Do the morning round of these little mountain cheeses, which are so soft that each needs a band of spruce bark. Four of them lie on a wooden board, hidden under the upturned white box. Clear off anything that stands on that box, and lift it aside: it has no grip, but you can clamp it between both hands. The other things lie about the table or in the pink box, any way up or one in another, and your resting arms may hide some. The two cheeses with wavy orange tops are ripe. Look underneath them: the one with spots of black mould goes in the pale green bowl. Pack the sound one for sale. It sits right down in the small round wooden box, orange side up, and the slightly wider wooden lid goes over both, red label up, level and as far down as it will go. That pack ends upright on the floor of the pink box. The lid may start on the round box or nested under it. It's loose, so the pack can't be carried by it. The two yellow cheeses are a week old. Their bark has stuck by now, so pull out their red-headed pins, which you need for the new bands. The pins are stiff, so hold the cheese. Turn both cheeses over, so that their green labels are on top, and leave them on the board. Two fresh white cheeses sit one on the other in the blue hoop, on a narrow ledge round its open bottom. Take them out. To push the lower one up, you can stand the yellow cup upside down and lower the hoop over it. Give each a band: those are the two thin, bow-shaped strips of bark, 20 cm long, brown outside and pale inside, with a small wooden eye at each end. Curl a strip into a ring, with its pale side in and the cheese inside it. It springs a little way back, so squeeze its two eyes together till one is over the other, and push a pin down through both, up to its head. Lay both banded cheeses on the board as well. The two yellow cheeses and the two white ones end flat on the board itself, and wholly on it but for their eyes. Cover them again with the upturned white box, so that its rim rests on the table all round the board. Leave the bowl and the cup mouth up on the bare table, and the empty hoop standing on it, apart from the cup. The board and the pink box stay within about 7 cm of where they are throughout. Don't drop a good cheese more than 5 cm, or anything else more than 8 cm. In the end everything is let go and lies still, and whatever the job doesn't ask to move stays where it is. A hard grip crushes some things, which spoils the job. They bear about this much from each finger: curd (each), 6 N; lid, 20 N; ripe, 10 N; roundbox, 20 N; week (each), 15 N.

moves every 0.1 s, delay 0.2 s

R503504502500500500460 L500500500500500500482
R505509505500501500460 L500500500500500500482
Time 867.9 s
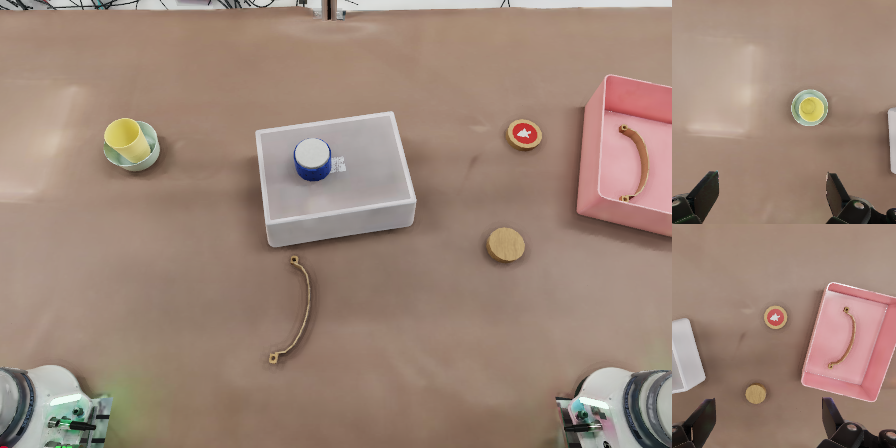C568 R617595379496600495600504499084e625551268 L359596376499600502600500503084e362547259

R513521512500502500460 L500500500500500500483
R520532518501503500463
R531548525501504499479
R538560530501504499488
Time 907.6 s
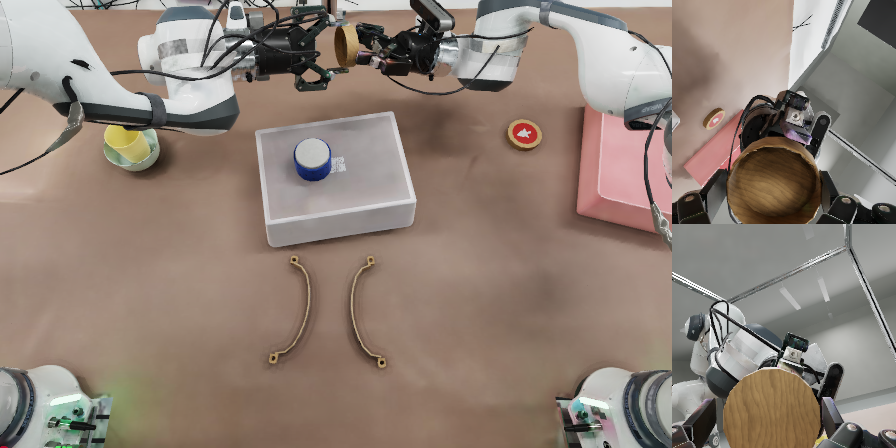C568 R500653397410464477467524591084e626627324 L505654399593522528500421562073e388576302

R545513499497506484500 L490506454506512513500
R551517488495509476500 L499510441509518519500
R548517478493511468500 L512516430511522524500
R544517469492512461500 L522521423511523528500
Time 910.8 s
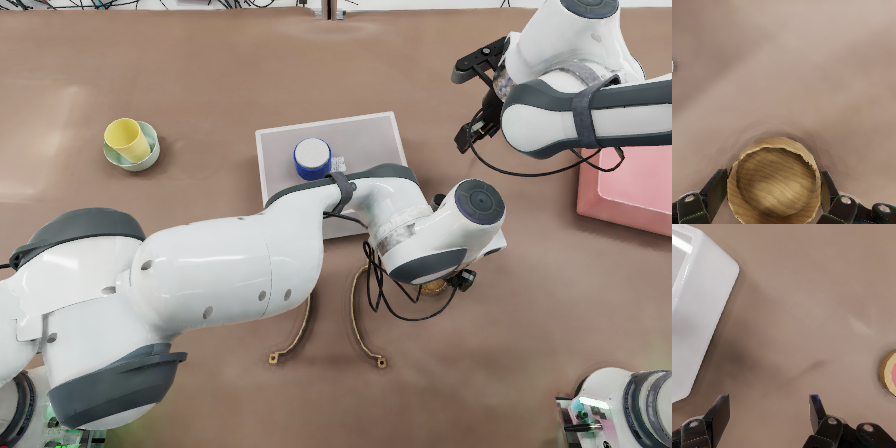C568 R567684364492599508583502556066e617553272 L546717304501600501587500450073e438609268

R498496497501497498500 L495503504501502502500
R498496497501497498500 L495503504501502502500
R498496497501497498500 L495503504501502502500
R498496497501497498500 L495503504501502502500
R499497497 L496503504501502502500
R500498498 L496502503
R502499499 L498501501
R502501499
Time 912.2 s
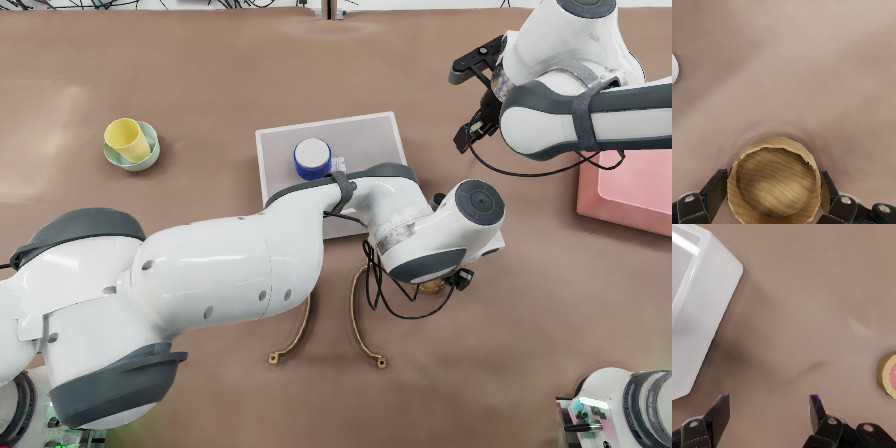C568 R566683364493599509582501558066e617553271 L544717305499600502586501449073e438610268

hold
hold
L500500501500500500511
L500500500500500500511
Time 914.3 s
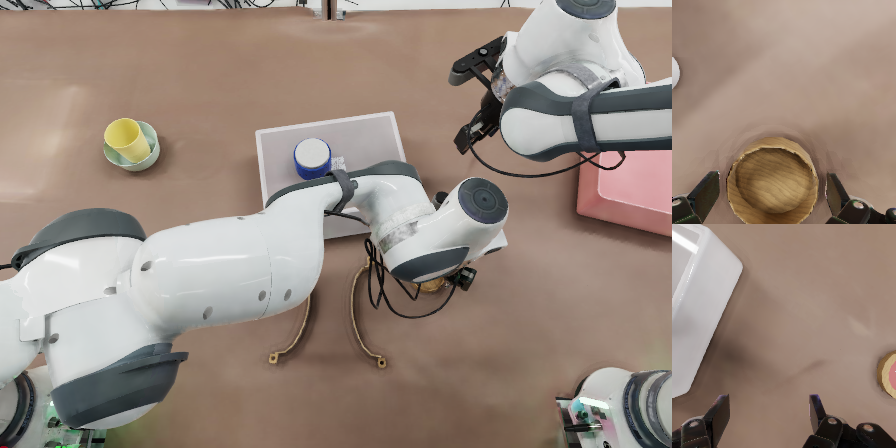C568 R566683364494599508582500558066e617553271 L545715306499600502586502449084e438609268

L438447511495496502500
L418453512493495503500
L404462511492495503500
L399468508491495502500
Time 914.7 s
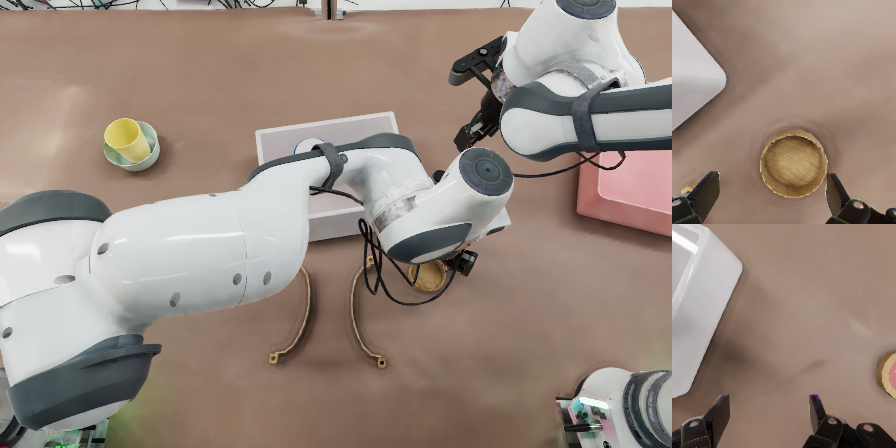C568 R566683364494599508582500558066e617553271 L537699311497600501587503451084e432595269

R495501498500500499519 L399473504491496500482
R489501497499499499519 L401475501492496499482
R474503492498497498519 L403476501492496499482
R460505488497495498507 L405476501493495499500
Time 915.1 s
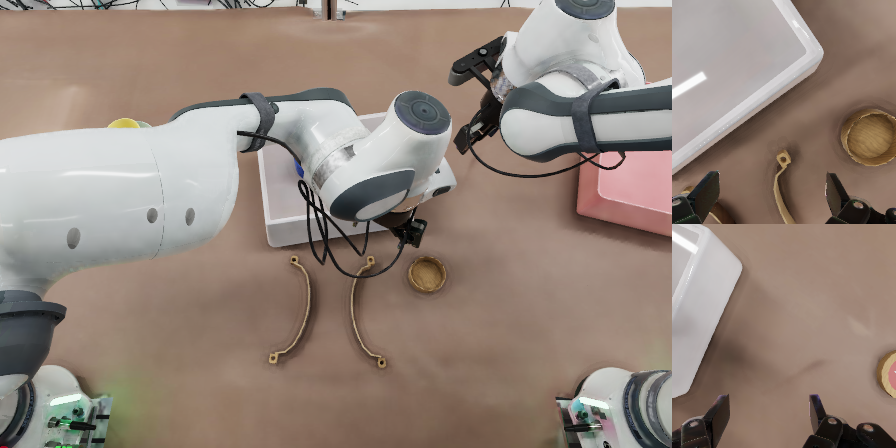C568 R565683363494599509582499558078e616553271 L511690319493600495589504454069e419576271

R443508478495493496500 L407477502493495498500
R430511471493492496500 L409478504493495498500
R430513458492491495500 L410480506493496498500
R434516449491490496500 L411482507493496498500
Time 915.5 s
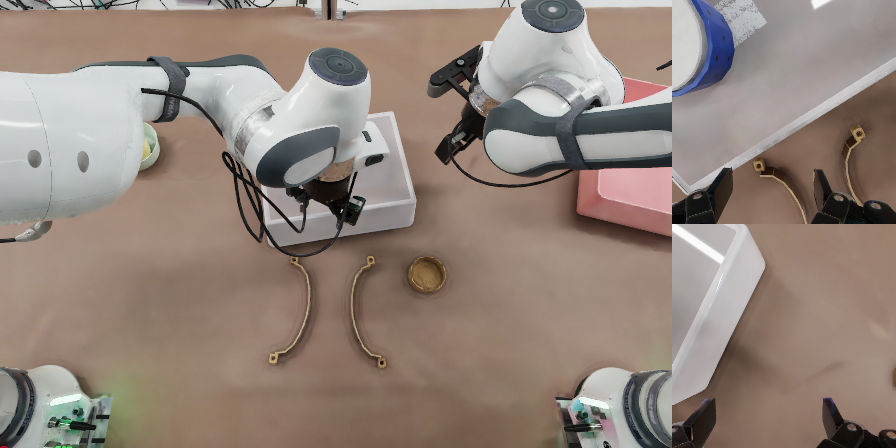C568 R556683357498600508579497562084e614553271 L488684325491599490590504457066e406564271

R459516437491489495500 L412484508493496498500
R482514429490488494500 L414485509493495498500
R507512424491488493500 L415486510493495498500
R524509419491489493500 L417487511493496498500
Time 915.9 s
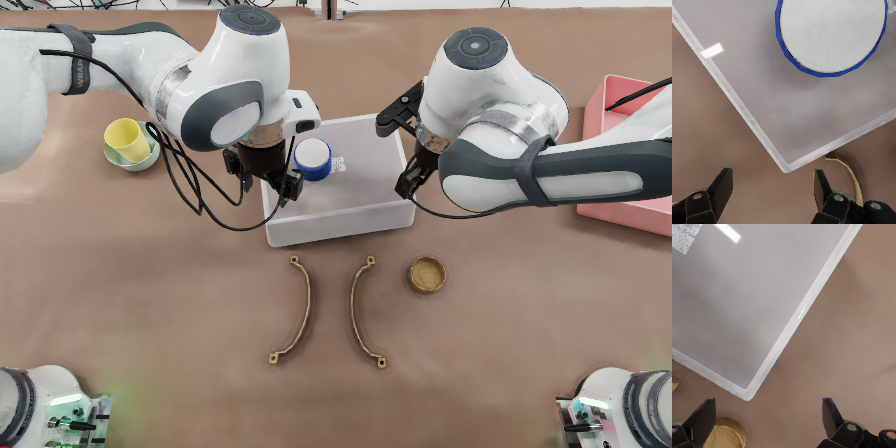C568 R539686340503600502571497570084e609554270 L462679334490598485592503460066e393557270

R532512420492488493500 L418488512494496498500
R535515423492487493500 L419489514494496499500
R529526439493488494500 L419489515494497499500
R521536454493489496500 L419489516495497500500
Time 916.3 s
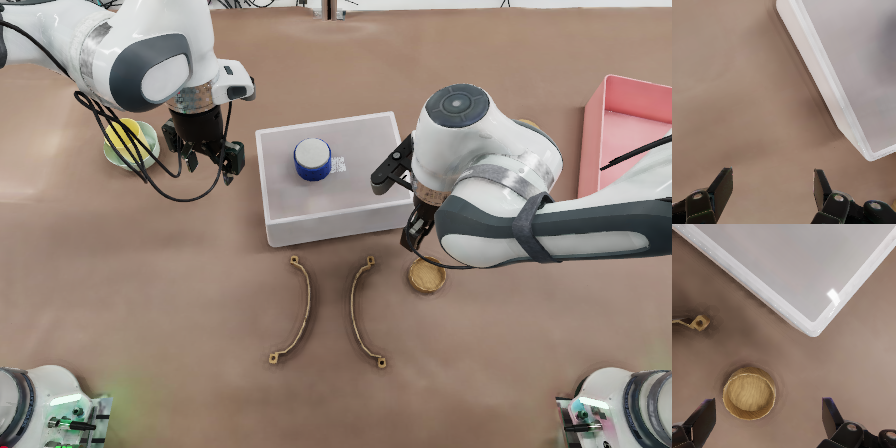C568 R543692317511599494563498578084e608552264 L437675342490597479593501464066e384553270

R509539473494492499500 L420490518495497500500
R500540488495494500500 L421491520495497501500
R493535495495496501500 L425495526495497501500
R489530498495499502500 L427498532495497501500
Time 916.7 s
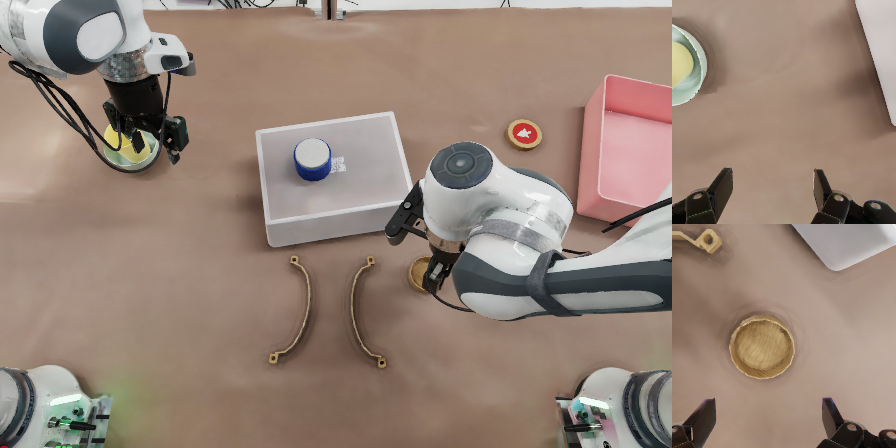C568 R552700303519598493554496584084e608551260 L412673351491596473595500469066e378553272

R487521499495500503500 L437510540495498501500
R486513501496500502500 L446522547495498502500
R486507502497500502500 L461534545495499502500
R486504503 L474543541494499502500
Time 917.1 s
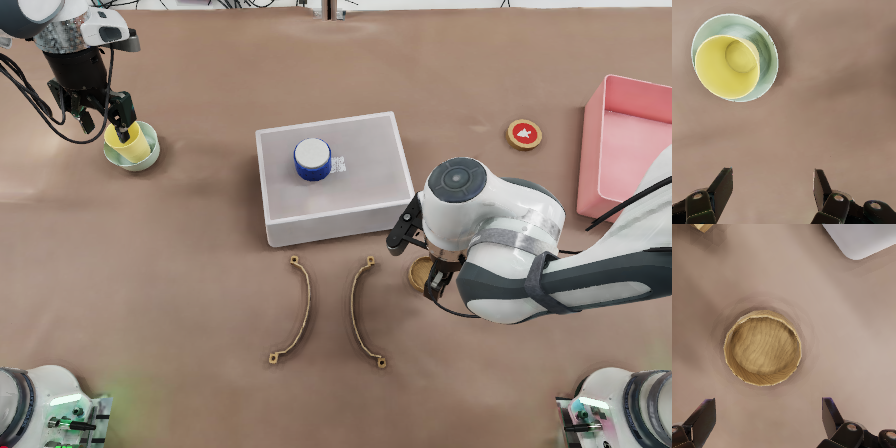C568 R553707302519598491553498585084e607553267 L389671361491595469596500473066e375554278

R486504502 L489545528495499500500
R487504502 L499543517496499499500
R487504502 L505533508497499498500
R487504502 L508523504499499497500
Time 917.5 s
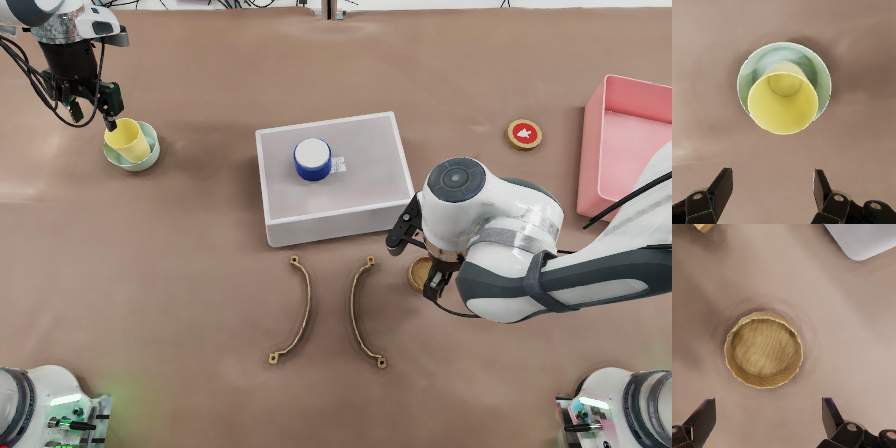C568 R553707302519598491553498585084e607553268 L378683373487593465596503473066e379563291

R487504502 L509512503500499496500
R487504502 L509506502501499495500
R489505502 L508503501501499495500
R492505501 L508503500501499495500
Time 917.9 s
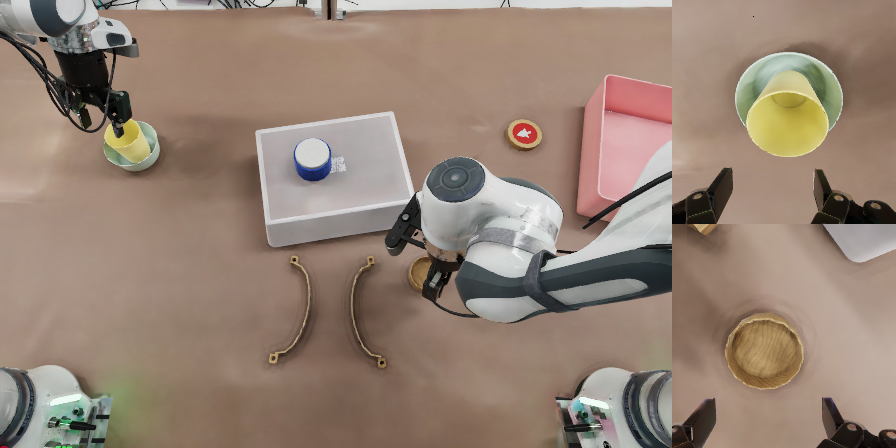C568 R552707302519598491553498585084e607553268 L378688374486592463596504473066e381567295

R496505500 L508504499501499495500
R498503500 L508504499501499495500
L508504499501499495500
L508504499501499495500
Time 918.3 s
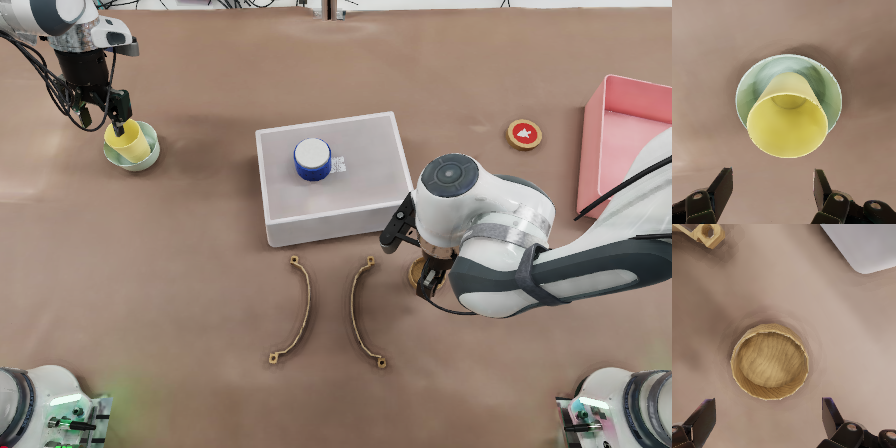C568 R549708302517598489553500585084e606555271 L378687374486592463596504473066e381567295

L508504499501499495500
L506504498500499496500
L504503497500499497500
L502502497
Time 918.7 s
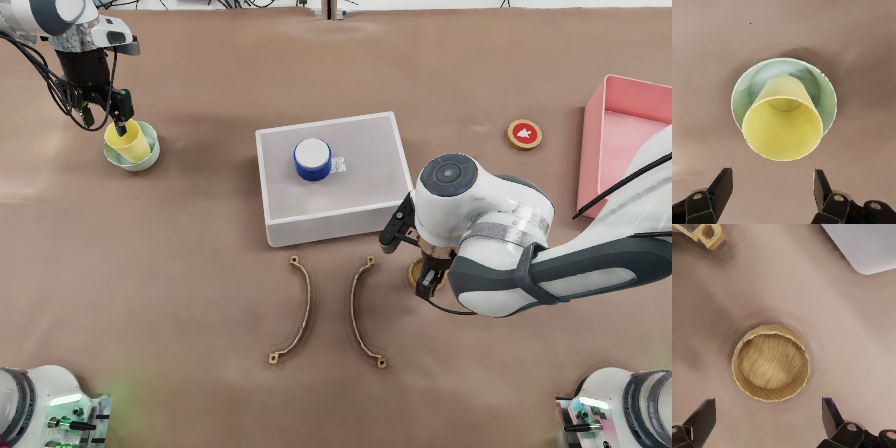C568 R549708302517598489553500585084e606555271 L379688374489593464596501473066e381567296

L501501497
L501501497
L502501497
L502501497
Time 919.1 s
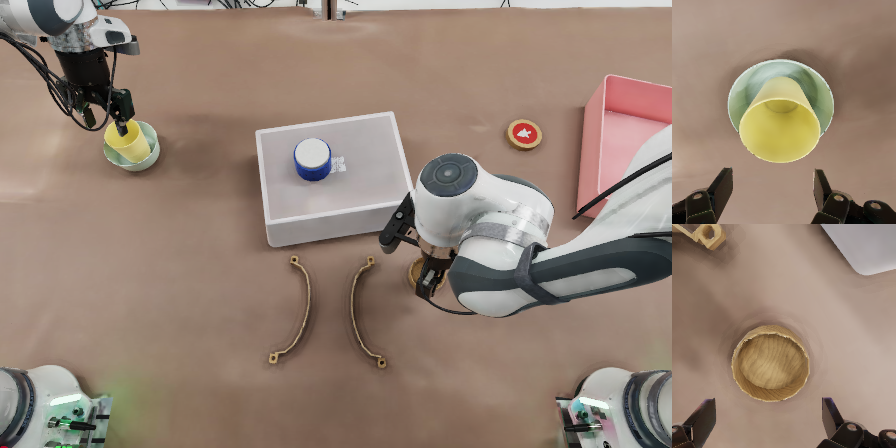C568 R549708302517598489553500585084e606555272 L379688374490593464597500474066e380567296

L501501497
L501501497
L501501497
L501501497
L501501497
R500504500500499500500 L501501497500500500509
R500508500500498500500 L501501497500500500509
R499515500 L500501497500500500508
R498520499 L500500497
R495523500 L500500498
R493522500 L500500498
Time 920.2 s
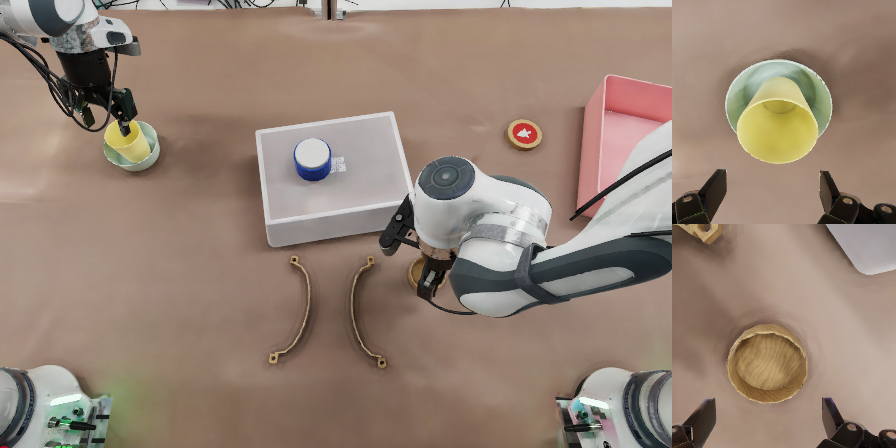C568 R550710303519598490551499586084e605556273 L380689374490593464597500474074e380567296

R492517500 L500500498
R490511502 L500500498
R488507503 L500500498
R487504504 L500499498
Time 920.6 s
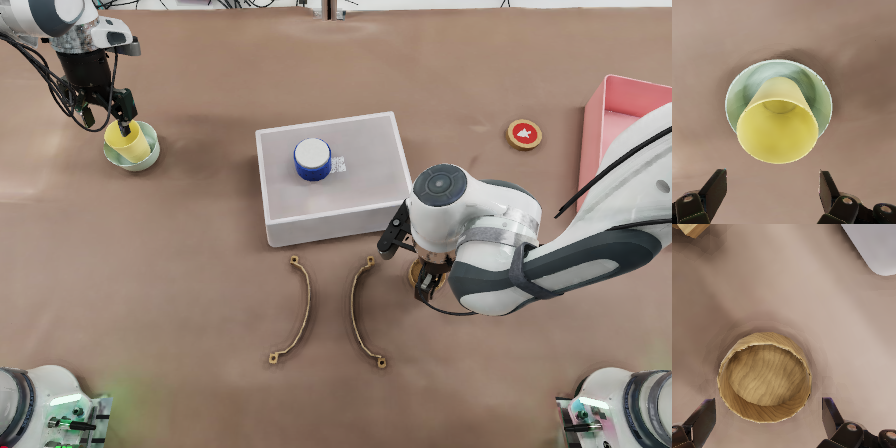C568 R550716303519597489551500586084e603559279 L380689374490593464597500474074e380567296

R488503504 L500499498
R489503504 L500499498
R489503504 L500498499
R492502503 L500498499
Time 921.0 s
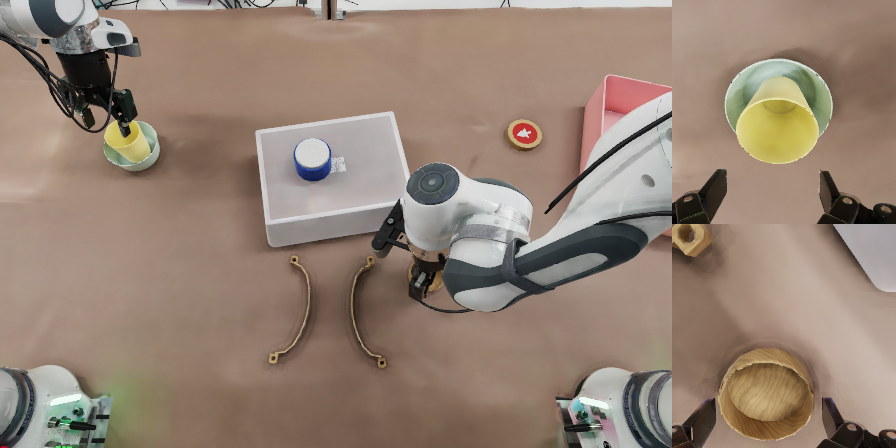C568 R547717304519598489551500586084e602561282 L380689374490593464597500474074e380567296

R494501501 L500498499
R497500500 L500498499
L500498499
L500498499
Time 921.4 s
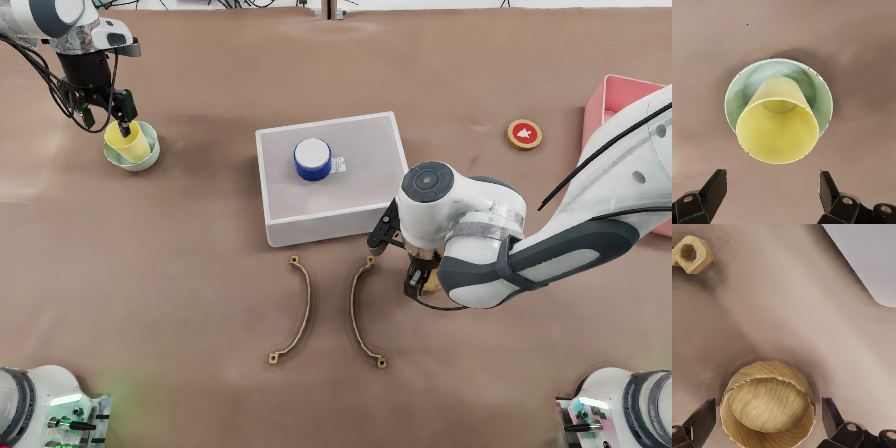C568 R545718305518598489551501586084e601562283 L380689374490593464597500474074e380567296

L500498499
L500498499
hold
hold
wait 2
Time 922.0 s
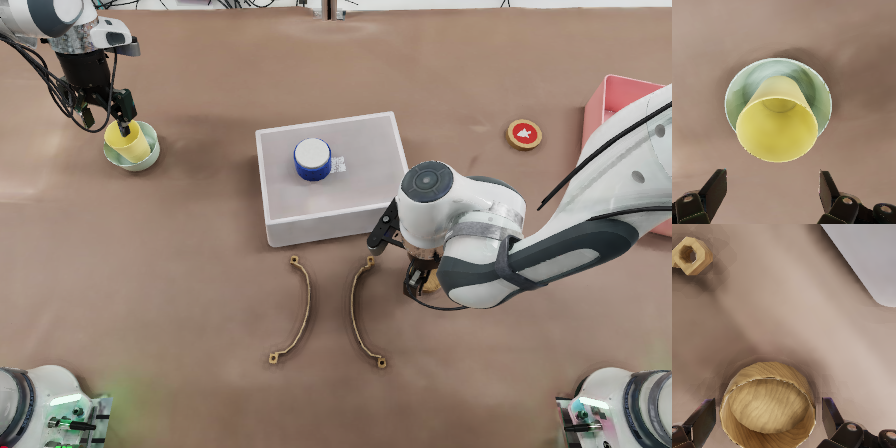C568 R545718305518598489551501586084e601562283 L380688374490593464597500474074e380567295

hold
R499499500501497500500 L500501500500500500492
R499499500501496500500 L500501500500500500492
R498498499500494500500 L499501500500500500492
R499498499500493500500
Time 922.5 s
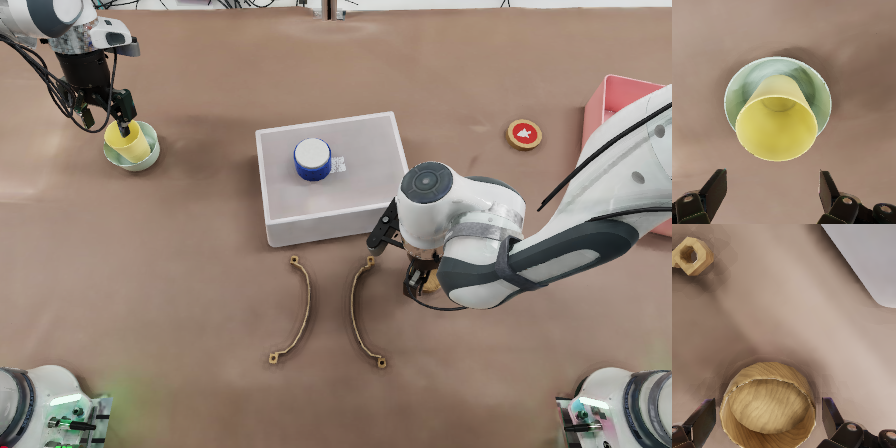C568 R545718305518598489551500586084e601562283 L380688374490593464597500474070e380567295

R499498500500493500500
R500498500499493500500
R500498500499494500500
R501498500499495500500
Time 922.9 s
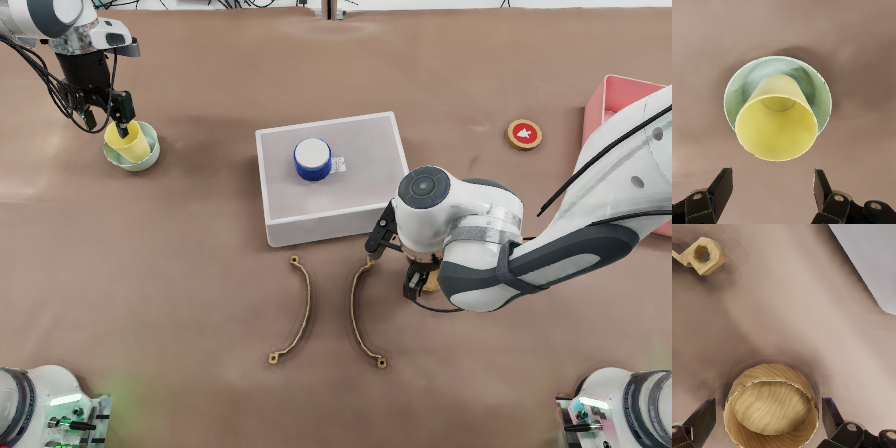C568 R544718305519598491547499588084e601562283 L380689373490593464597500474066e380567295

R501498500499497500500
R501498500499497500500
R501498499
R501498499
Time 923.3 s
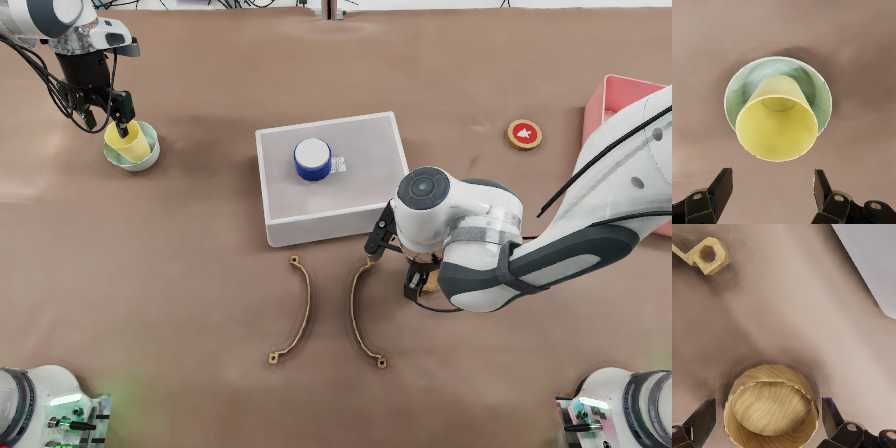C568 R544718305519598491545499589084e601562283 L380689374490593464597500474066e380567295

R501498499
R501498499
R501498499
R501498500
R501498500
R501498500
R502498500
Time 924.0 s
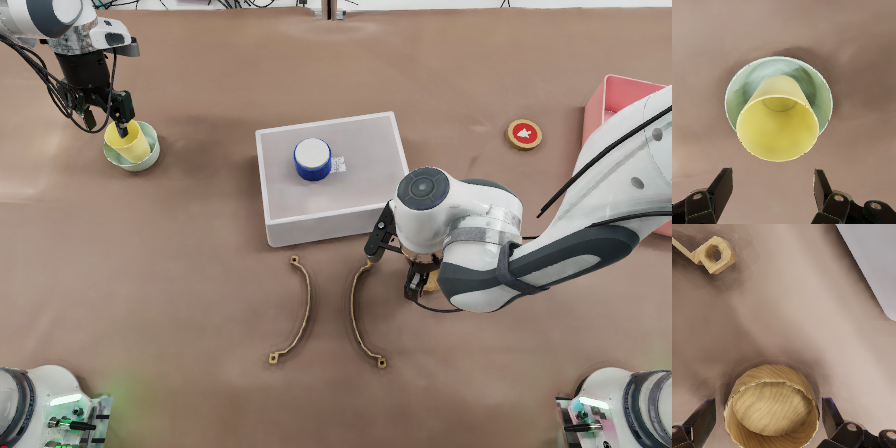C568 R544718305519598491543500590084e601562283 L379689374490593464597500474066e380567295

R502498500500500500488
R502498500500500500488
R502498500500501500488
R502498500
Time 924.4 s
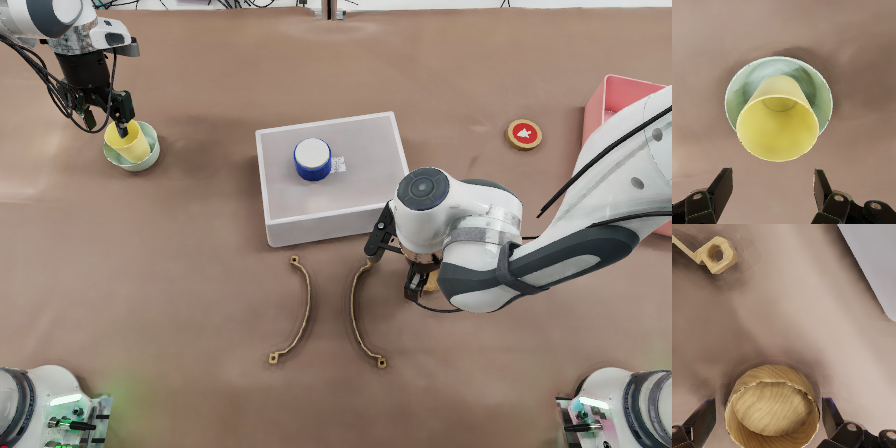C568 R544718305519598491542500591079e601562283 L379689374490593464597500474066e380567295

R502498500
R502498500
R502498500
R502498500
R502498500
R502498500
R502493500
R502488500
R502473500500503500500
R502459501500505500500
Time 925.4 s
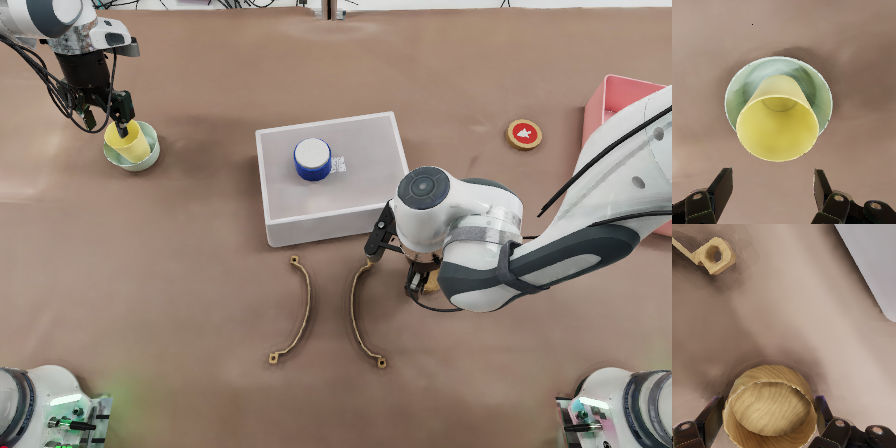C568 R544718305519598491543500590073e601561282 L379689374490593464597500474066e380567295

R505441510500509500500
R509428519501513499500
R515429538502516499500
R518435554502518500500
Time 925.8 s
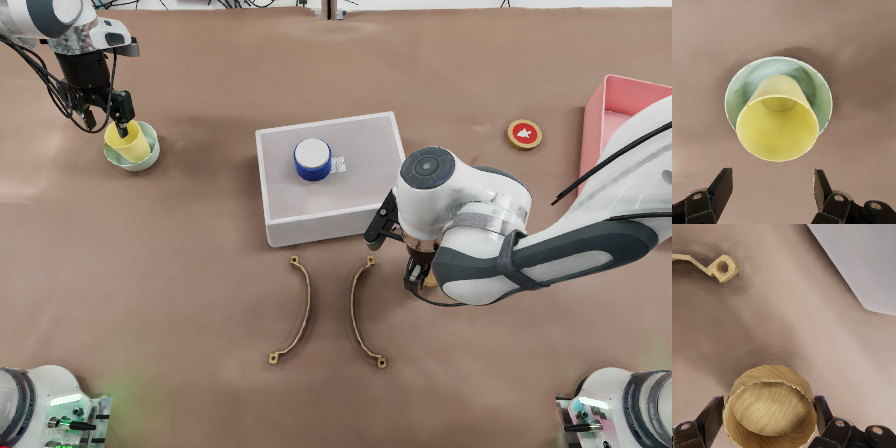C568 R544707306518598488550502587073e604557275 L379689374490593464597500474066e380567295

R519454568501518500500
R519472577500518501500
R519490582498518502500
R518501585497517502500
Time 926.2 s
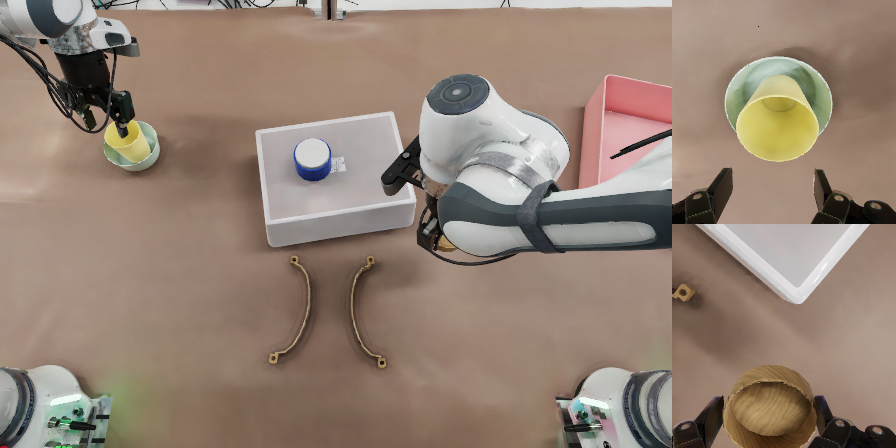C568 R551686324517598489566497575073e610552266 L379689374490593464597500474066e380567295

R523509584497517502500
R529514584497517501500
R541515578497517500500
R551514572498518499500
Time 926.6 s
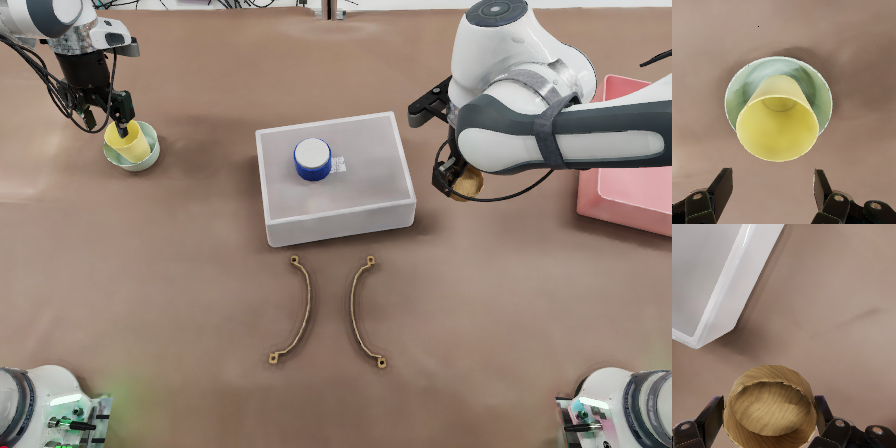C568 R560683347512598486579499562073e614554274 L379689374490593464597500474066e380567295

R561512561498518499500
R569511551499517498500
R575510540499516498500
R579509532499515499500
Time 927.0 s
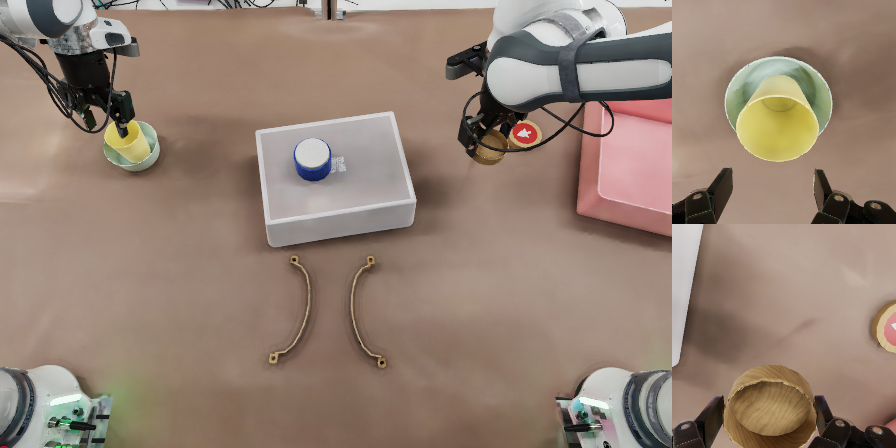C568 R575684363509598482588501548073e618558283 L379689374490593464597500474066e380567295

R581509527499515499500
R582508525499515500500
R582507522499515500500
R581507520499516501500
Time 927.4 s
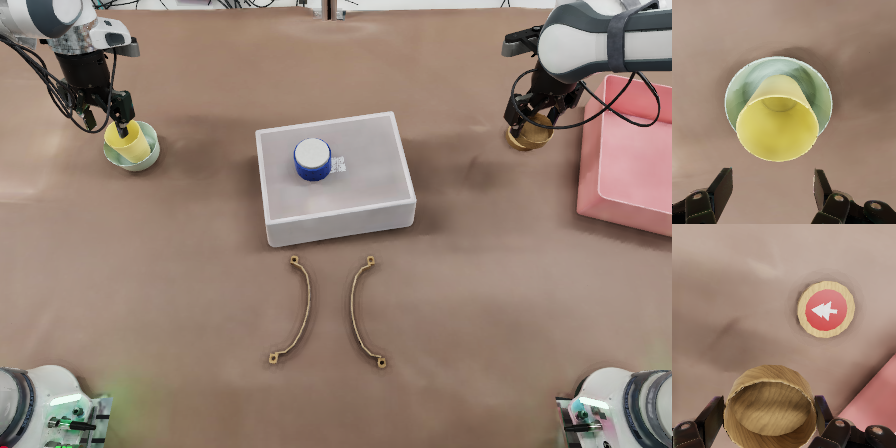C568 R603685372507598481595499530073e624559284 L379689374490593464597500474066e380567295

R580507515499516501500
R580508512499516502500
R581509505499515502500
R581510499498514502500
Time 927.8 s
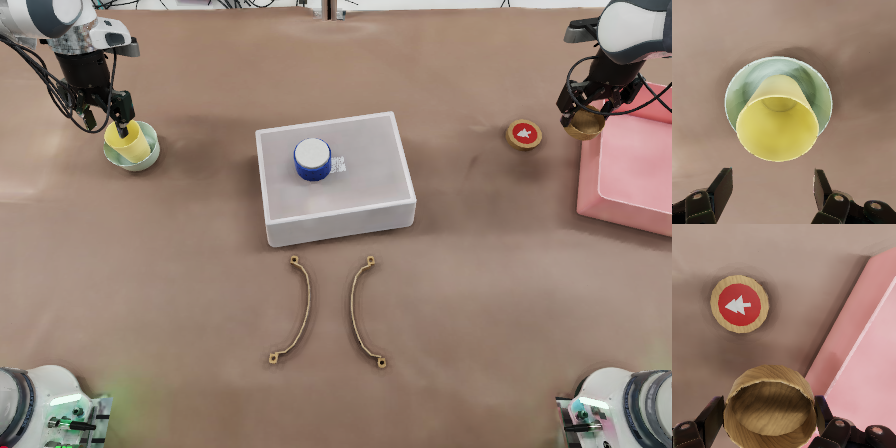C568 R626684376505598481599498515073e630559285 L379689374490593464597500474066e380567295

R579518493498515502500
R576526489499516502500
R561544490499517502500
R547560493500517501500
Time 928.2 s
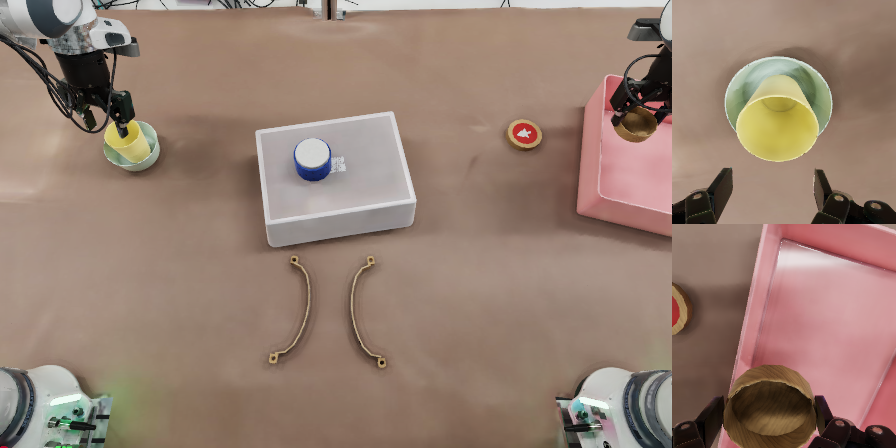C568 R654685373501598480600499497073e637560285 L379689374490593464597500474066e380567295

R528569497500515501500
R514571500500514501500
R505562502500511500500
R502552503500509500500
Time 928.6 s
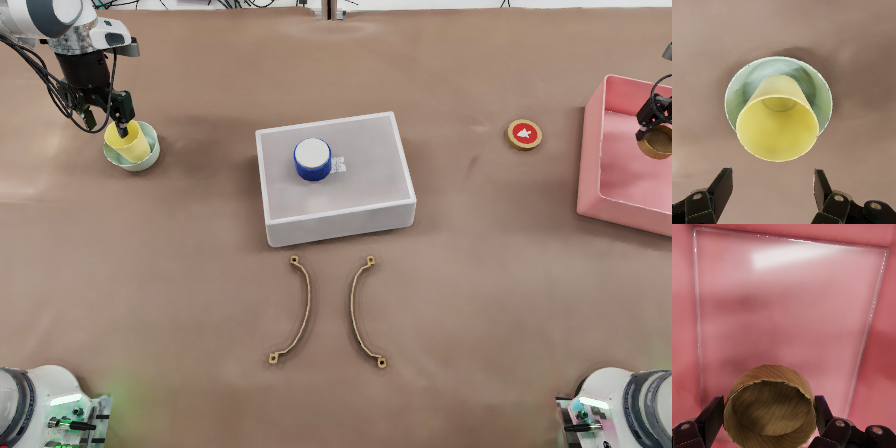C568 R666696370497598480599500484073e642563288 L379689374490593464597500474066e380567295

R502541504500506499500
R503535504500504499500
R504529505500503499500
R504526505
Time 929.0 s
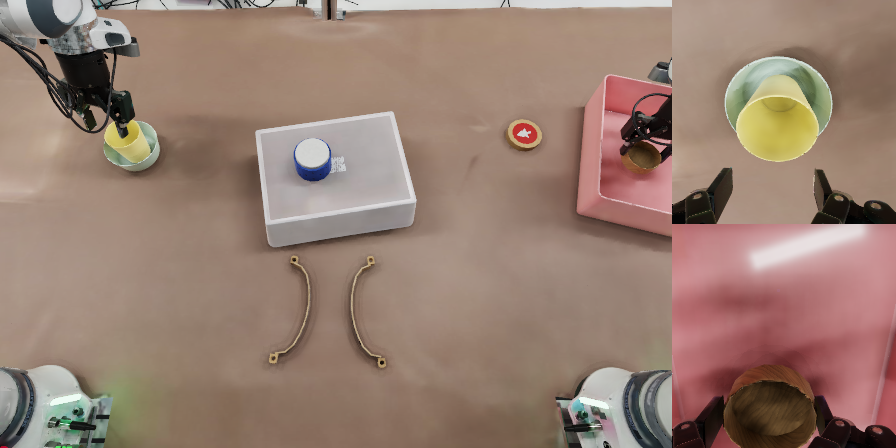C568 R666709369495598480597501477073e646568294 L379689374490593464597500474066e380567295

R504522506
R504518506
R504515506
R505514506
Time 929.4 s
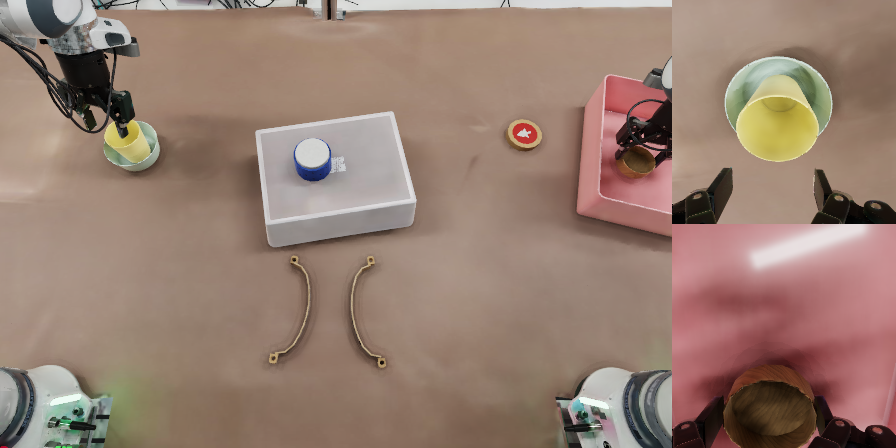C568 R666713369494598480597501476073e646570295 L379689374490593464597500474066e380567295

R505514506
R505514506
R504514506
R504514506
R503513505
R502511504
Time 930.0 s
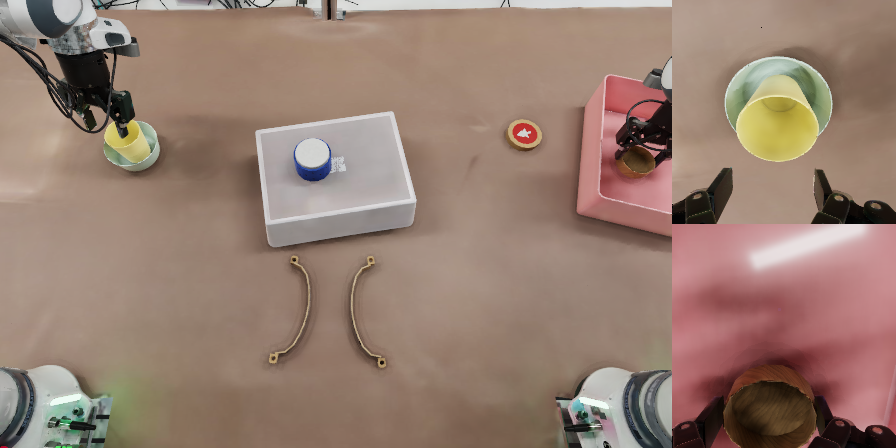C568 R666714369494598480597501475073e646570296 L379689374490593464597500474066e380567295

R502509504
R502509504
R502508504
R502509504
R502509504
R502509503
R502509503
R502509503
R502509503
R502509503
R501508503
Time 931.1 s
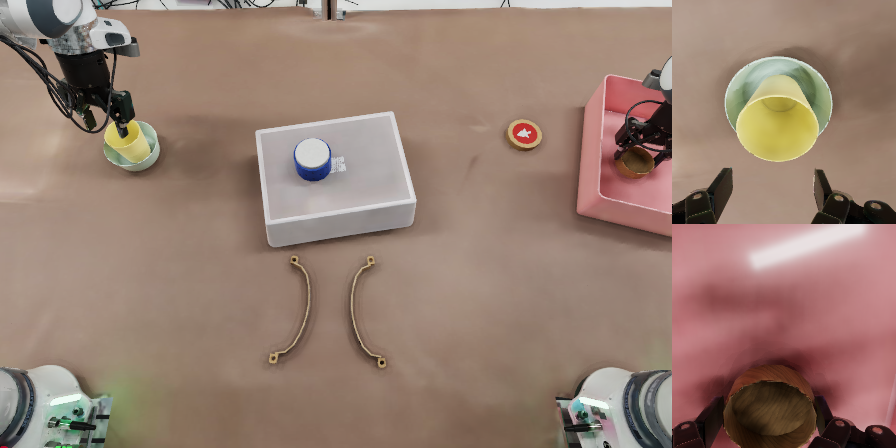C568 R667715370494598480597500475073e647571297 L379689374490593464597500474066e380567295

R500506503
R500503503
hold
hold
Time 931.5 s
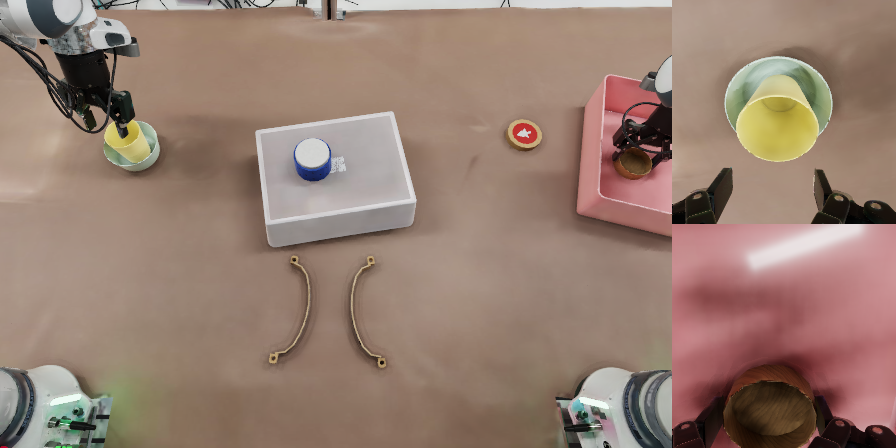C568 R667717370495598480597499475073e646572298 L379689373490593464597500474066e380567295

hold
hold
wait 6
R500499498500500500511 L501505501500500500518
R500499498500500500511 L502510502500500500518
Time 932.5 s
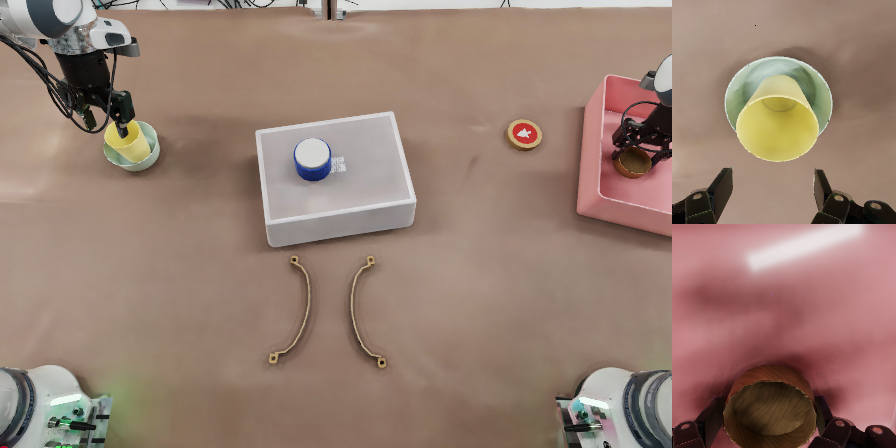C568 R667717371495598480597499475073e646573298 L379689374490593464597500474066e380567295

R500499498500500500511 L502518503500500500518
L503524503500500500507
R500493498 L503526503
R500487498 L504526504
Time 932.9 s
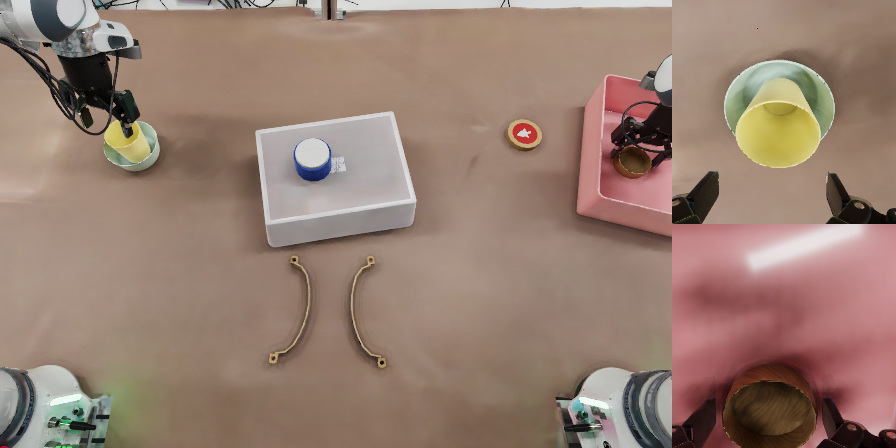C568 R667717371495598480597499475084e646573298 L379692374489593464596501473084e381568297

R500481498 L504519506
R500476498 L505513509
R500474497 L505507510
R499474496 L505504510
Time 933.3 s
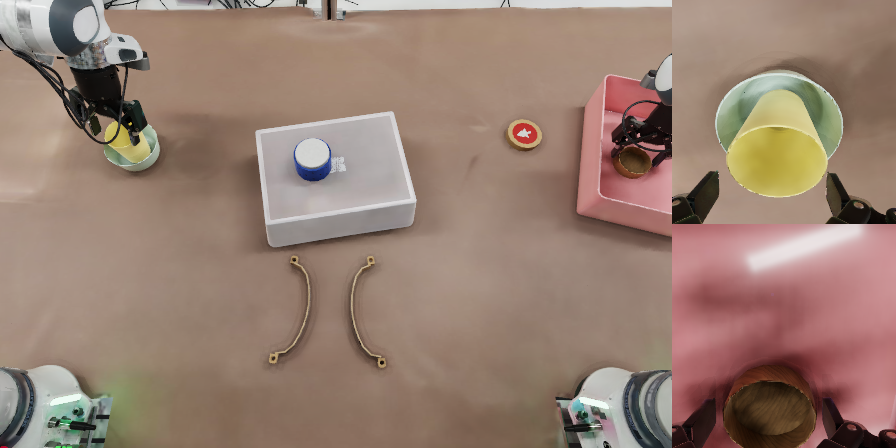C568 R667716371495598480597499474084e646572298 L380699375488593464596502473084e382571299

R499477496 L505503508
R498481495 L505502506
R498483495 L505502506
R498483494 L506502506
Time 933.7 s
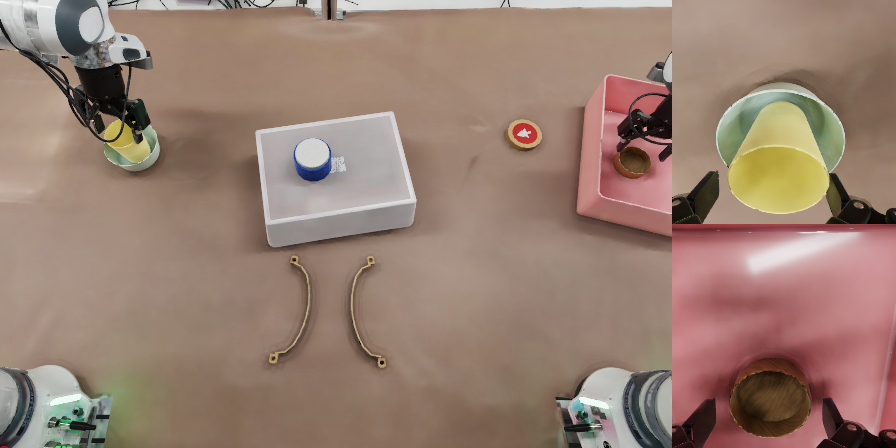C568 R668711372496598481597499474084e645570296 L380700377488593465596502473084e383573301

R498483494 L506502506
R498485494 L505502504
R497487494 L504501502
R497490494 L504500501
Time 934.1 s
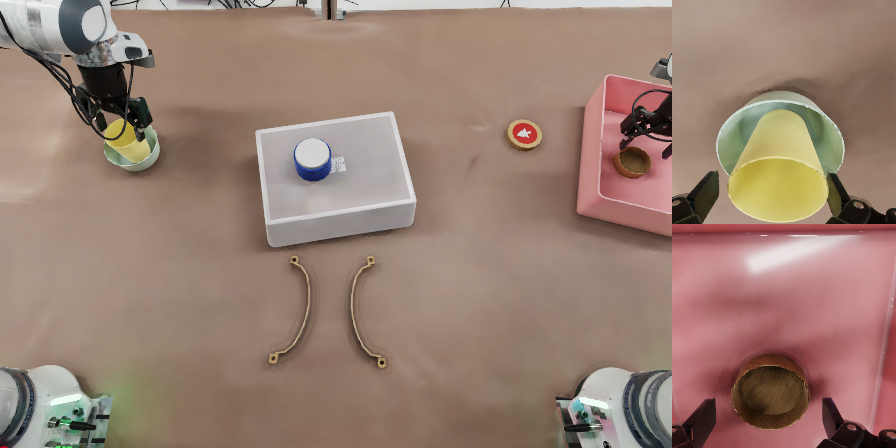C568 R668709372496598480596499474084e645569295 L381701379488593465596502473084e383575302

R497491494 L504499500
R497492494 L504498499
R497492494 L504498499498499498500
R497492494 L504498499498499498500
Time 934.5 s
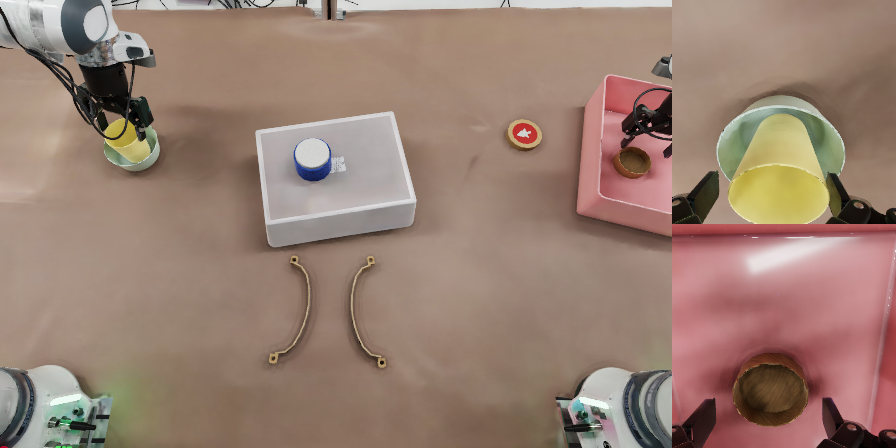C568 R668708372496598480596499474084e645569295 L380702380488593465596502473084e383575303

R497492494 L504498498498499498500
R497492494 L504498498498498498500
R497492495 L504498498498498498500
R497493495 L504498498498499498500
R498496496 L503498498
R498499496 L504498498
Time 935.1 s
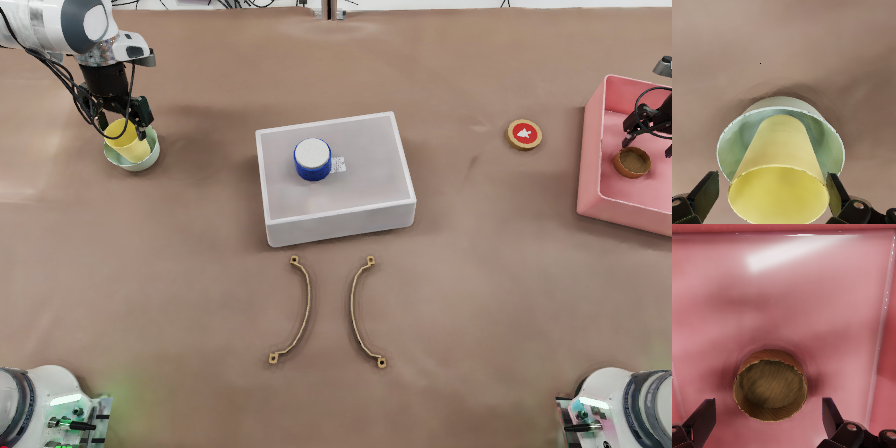C568 R668706371496598480596499474084e644568294 L381702380488593465596502473084e383575303

R498501497 L504498498
R498502497 L503498498
R498502498 L503498498
R498502498 L503499498
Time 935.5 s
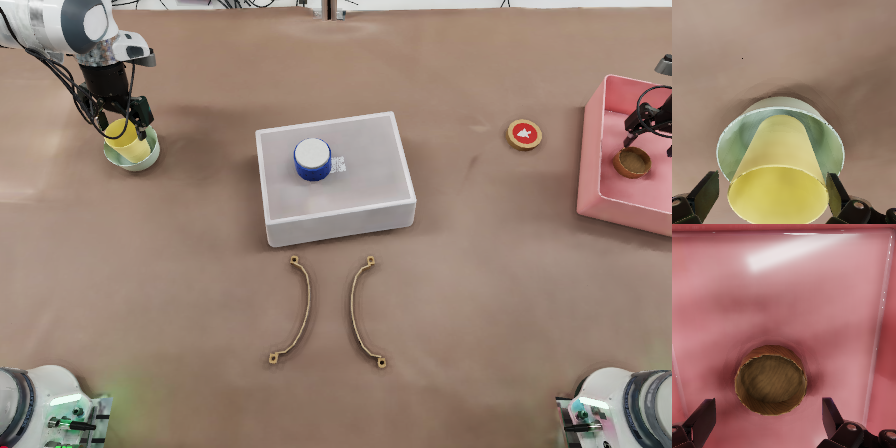C568 R667706371496598480597499474084e644567293 L381702380488593465596502473084e383575303

R499502499 L503499498
R499502499 L503499498
R499502499 L502499498
R499502499 L502499498
R499502499
R499501499
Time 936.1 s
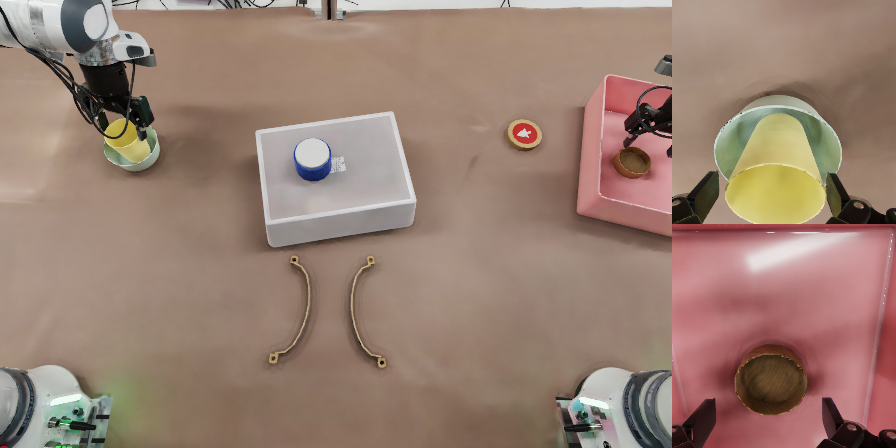C568 R667706371495598480597499474084e644567293 L381701379489593464596501474084e383575303

hold
hold
hold
hold
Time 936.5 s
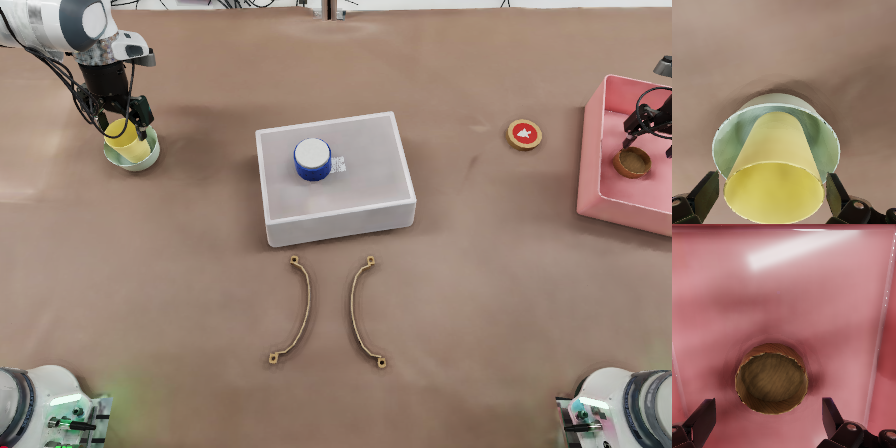C568 R667706370495598479597499475084e644567293 L381701379490593464597500474084e383575303

R500495500501500502500 L500500500500500500489
R500490500 L500500500500500500489
R499475500500499506500 L500500500500500500489
R498461499500499508500
R479453500499498513500 L500497500
